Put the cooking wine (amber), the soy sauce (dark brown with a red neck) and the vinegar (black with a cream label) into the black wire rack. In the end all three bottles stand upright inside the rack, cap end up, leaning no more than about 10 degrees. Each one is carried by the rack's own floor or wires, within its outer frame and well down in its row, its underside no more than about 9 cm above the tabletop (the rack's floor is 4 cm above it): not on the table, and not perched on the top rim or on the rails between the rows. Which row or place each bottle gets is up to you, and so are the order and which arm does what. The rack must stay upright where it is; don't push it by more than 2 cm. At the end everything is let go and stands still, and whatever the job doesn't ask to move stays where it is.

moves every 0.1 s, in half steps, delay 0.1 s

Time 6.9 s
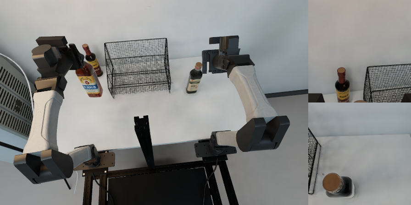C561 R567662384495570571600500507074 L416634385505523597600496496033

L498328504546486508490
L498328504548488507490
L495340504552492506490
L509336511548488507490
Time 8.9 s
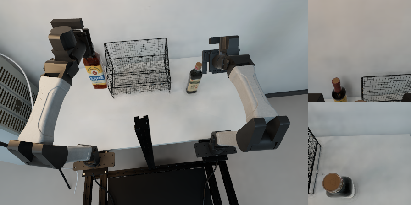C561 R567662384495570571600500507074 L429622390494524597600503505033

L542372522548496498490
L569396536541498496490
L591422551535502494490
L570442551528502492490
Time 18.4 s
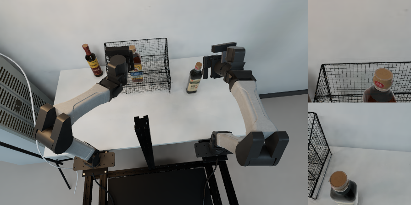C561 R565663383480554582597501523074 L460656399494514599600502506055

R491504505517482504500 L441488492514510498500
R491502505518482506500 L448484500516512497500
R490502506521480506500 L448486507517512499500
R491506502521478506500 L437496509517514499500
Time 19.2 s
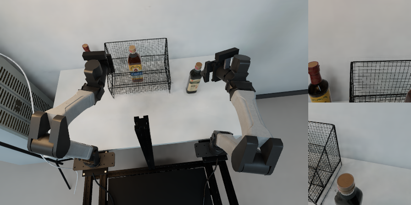C561 R564664384465537586593502537074 L436661402496510599600500504055

R491504502517482504500 L452506514511510501500
R487502500518480506500 L457516518510510502500
R487498500519480507500 L456520519510512502500
R492504499521480509500 L443524525510512502500
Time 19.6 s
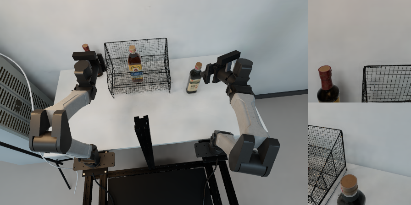C561 R563665385456527586589502545074 L425662406499505600600499501055

R490504498515484508500 L450518516508508504500
R489502499515482508500 L453514516508510504500
R487502500516482510500 L457506518511512504500
R492508499515482511500 L453508522513512502500
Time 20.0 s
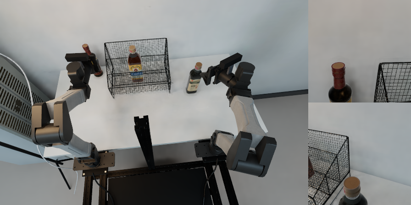C561 R563664385450519585586500551074 L416667409499505600600498501055

R490514498509486511500 L457502518511508504500
R490510498506486510500 L469490519513508502500
R492506496506488508500 L481478521517510504500
R496508498504490507500 L481476524517508504500
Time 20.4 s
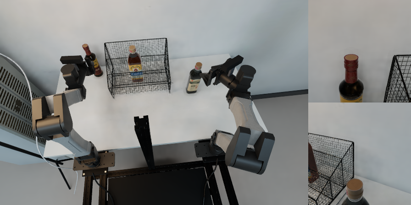C561 R562664385444511582583499556074 L408673411501506600600497499055

R496514495502492509500 L479484518514506504500
R495516497499492508500 L482486513511504504500
R496518495498494507500 L488482510511504504500
R497516497498496507500 L491482511511504504500
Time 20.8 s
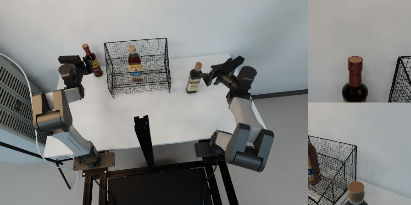C561 R561663385441507580580499560074 L405674413503504600600497497055

R499516496498496507500 L490484513510502502500
R500520497497496505500 L488490513510502502500
R499518498497496505500 L488492513508502504500
R499508498 L489488509508502504500
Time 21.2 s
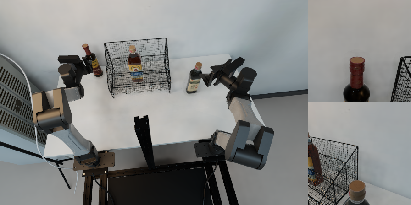C561 R561665385439506579580501561074 L404675415504503600600498496055

L492484506508500504500
L495478504510500502500
L495478504510500502500
L495480504508500504500
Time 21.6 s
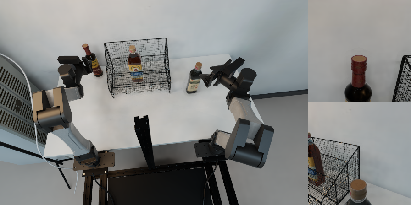C561 R561665384438505579579502562074 L403675415504503600600498496055

L495482504508500504500
R500504500 L497484503507500502500
L497488503
L498494501
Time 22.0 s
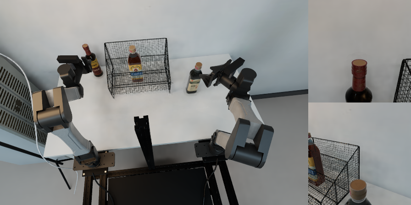C561 R561665384438505579579502562074 L403673416504499600600499496055

hold
hold
L500504500
L500504500
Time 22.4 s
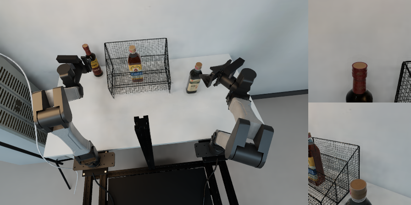C561 R561665384438505579579502562074 L403673416504499600600499496055

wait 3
R492502512500500500490 L500502518
R484502524500500500490 L501504536
R473500539 L503504556
R468492546 L506508560
R477478543509502498500 L509512548
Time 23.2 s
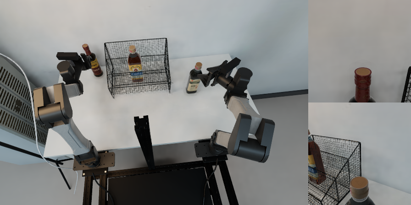C561 R558669387437508577578505563065 L401672422504496600600500496055

R485466541512506498500 L512516539493500498500
R488464539512506498500 L510520531490500498500
R489466536512504498500 L507520530490498498500
R490470532510502499500 L506522526493498498500
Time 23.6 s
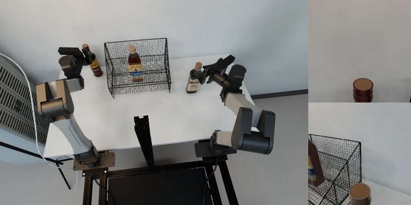C561 R554670392438508578578504562064 L402671430506496600600500494055

R492472528509502498500 L508522522493498498500
R494470521507502499500 L509524513492498499500
R491468521510500499500 L508520512493498498500
R491472521507500499500 L509516513493498498500
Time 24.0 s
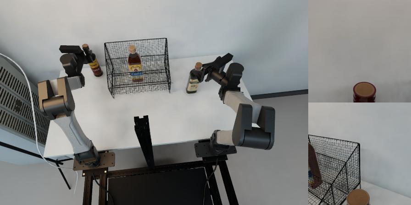C561 R554669394439508579579503561064 L402672433506496600600500494055

R490476522507500499500 L507516518493498498500
R488474520507500499500 L509518516493498498500
R493474516507500499500 L509520511493498498500
R496472514507500499500 L508520504492498499500
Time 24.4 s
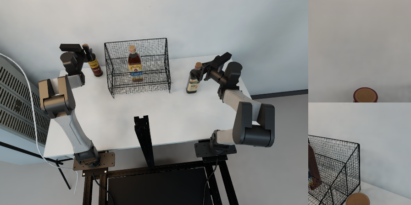C561 R553670395438508578579504561064 L402671435506495600600500494055

R498472513508500501500 L508520501492498499500
R498472513507500499500 L508518501493498498500
R496474511507500499500 L507516502493498498500
R496478508506500500500 L507516502493498498500
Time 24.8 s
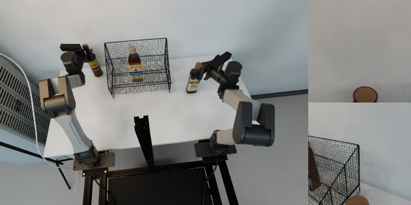C561 R553668396439507579579502561064 L402672435505496600600500495055

R497488505 L507514502493498498500
R498496501 L503510500
L500508500
hold
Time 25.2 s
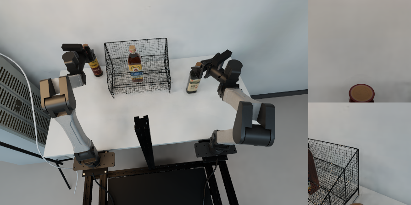C561 R552667397439506579579502561064 L403674435505499600600499495055

hold
hold
hold
R500500500500500500460 L500498500501500502460
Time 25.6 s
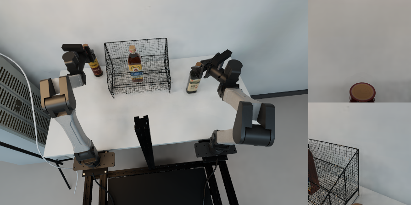C561 R552667397439505579579502561064 L403674435504500600600499496055

R500500500500500500460 L500498500501500502460
R500500500500500500460 L500498500501500502460
R500500500502500499468 L500498500502500499474
R501500502502500499469 L500498500502500499474
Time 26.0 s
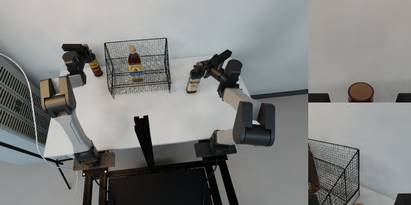C561 R552666397439505579579502561031 L403674435504500600600499496026

R501500502502500499469 L500498500502500499474
hold
R500482500 L500478500
R500462500 L500456500
R502420499 L499414496
R500382497 L501372492
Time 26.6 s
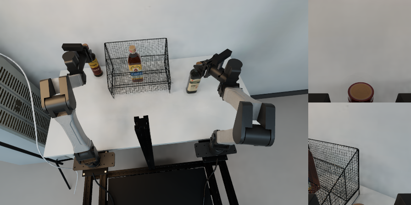C561 R552666398439509579579505561031 L403674436504502600600499496026

R499340493510500499490 L503330476
R499352493519498497490 L505334475513500502490
R498384491521498498490 L504336480522502505490
R498428488517498499490 L501332492535502507490
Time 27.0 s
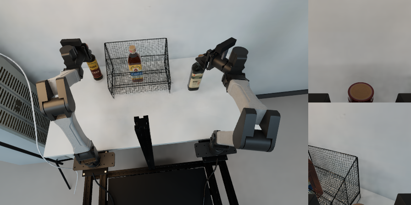C561 R553653398440510579580506560031 L403674433504517598600495497026

R498458488512498498490 L502330499542502509490
R498458491514498498490 L503328500545502509490
R499448496520498499490 L503328500545502509490
R497444497521498498490 L503330500545502509490
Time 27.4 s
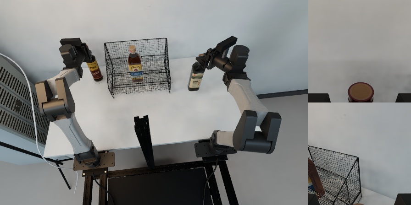C561 R552653397439513579580508560031 L403675433504520598600494497026

R499446498521498498490 L501332502545502509490
R498454501519498497490 L503338503545502509490
R500420503514498498490 L503314495542502509490
R500434503510498499490 L505350493535502507490
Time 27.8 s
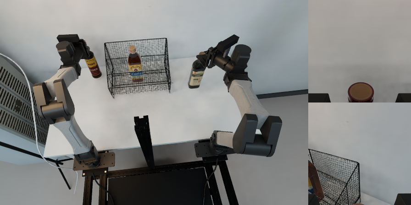C561 R552647397439508579579504561031 L403661432504511599600496496026

R499408498 L503354485525500505490
R499404493 L502368477513500502490
R492400494488500502490 L501378473
R486398496486500502490 L501376470
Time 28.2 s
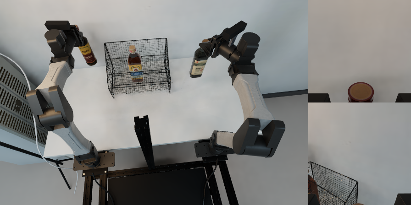C561 R552628397438501579579497562031 L404638430505501600600499495026

R464426510481502503490 L501374467
R440466528474502504490 L501376467
R426520542469504503490 L513406476
R426554552464506501490 L527440485499500498490
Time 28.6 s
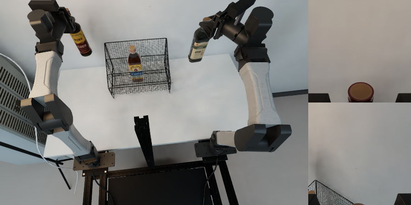C561 R544603396435494576576492564031 L405615425505499600600499495026

R434566556467512499490 L536472496
R437558559473514499490 L557506512490502498490
R436542554482514497490 L575520523490502498490
R433528551487512498490 L581522528494502500490
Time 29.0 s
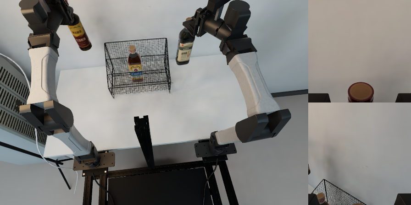C561 R529608401433503575575499567031 L413604421508499600600500492026

R432522550492512499490 L580522532
R435522547492512499490 L571518534500498500490
R442526546492512499490 L555514534503494500490
R460524542493512498490 L533510535506492500490
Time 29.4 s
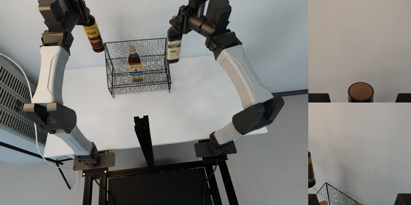C561 R517608405434504575575499567031 L429605421514503599599499486026

R470522539493510498490 L522512539506490500490
R474520535494510500490 L518516543504490502490
R473518530494508500490 L518516543504490502490
R472522526494508500490 L518518545504492502490
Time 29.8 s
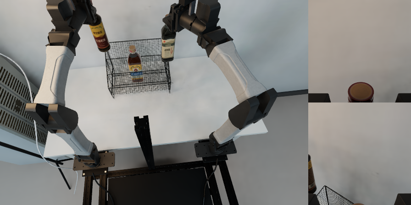C561 R511608408435505576576499565031 L436604420514502599599499486026

R474522525494506500490 L519526547503494500490
R481522524494506500490 L513534549
R484520524494506500490 L510538552498494501490
R485518523496506498490 L511538553500494500490
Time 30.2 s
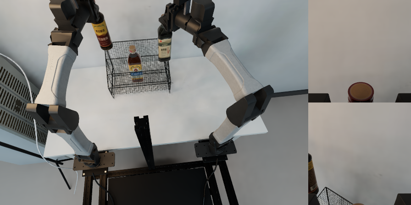C561 R507609410435505576576499565031 L439602420514500599599499486026

R483518523496506498490 L513536552
R478520521496504498490 L517536551
R483524520493504498490 L513534549
R490524519493504498490 L507532549
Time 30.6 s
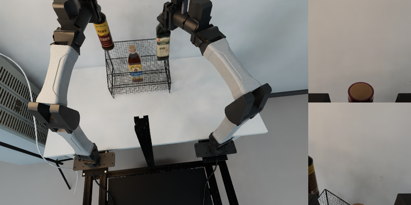C561 R505608410435504576576499565031 L441603420514501599599499486026

R494524518493506498490 L502530548
R496524517493506498490 L499530548501494502490
R497526515493504498490 L499530548
R494526515493504498490 L500530547
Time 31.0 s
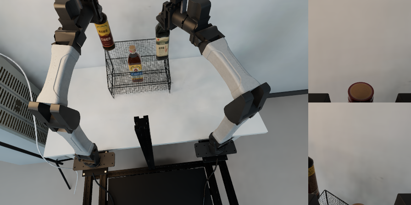C561 R505608411436504577577499564031 L442603421514501599599499486026

R495526512493504498490 L501530544
R496520508 L502520533
R497510503 L501498517508498501490
L503478503513500500490
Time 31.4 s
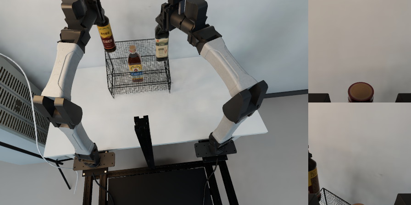C561 R504612413437507578578500563031 L442611427512507599599499488026

L502466496514500498490
L500470494513502500490
L498476494510502499490
L498482494507502499490
